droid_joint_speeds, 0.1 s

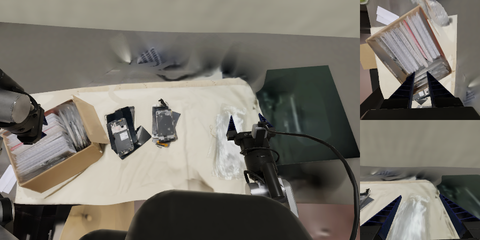R joints 12 -15 9 -110 -9 12 -87, 442 -218 110, 96 14 -23, 15 -99 1, 103. L joints -16 57 10 -103 47 109 -13, 333 481 163, 7 24 -97, 99 10 9, 34. Camera 146 8 871, 33 2 -94, 6 -100 0

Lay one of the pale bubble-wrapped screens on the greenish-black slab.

[0.00, 0.00, 0.00, 0.00, 0.00, 0.00, 0.00, 0.00, 0.01, 0.29, -0.07, 0.37, 0.28, -0.11, -0.50, 0.68]
